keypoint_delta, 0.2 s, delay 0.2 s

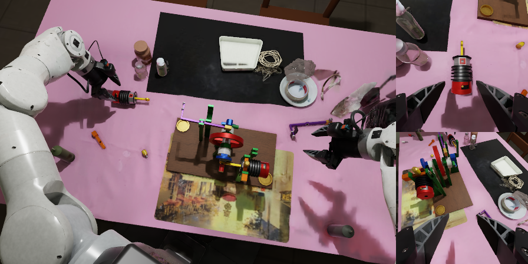R 338 754 223, -48 84 27, 48 -1 88, 56. L -308 896 469, 37 92 -12, -8 -9 -99, 64. Camera 960, 0 95 33, 100 0 0

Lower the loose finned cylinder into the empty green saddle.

R500500500502499504498500496 L506510496501500497502500506
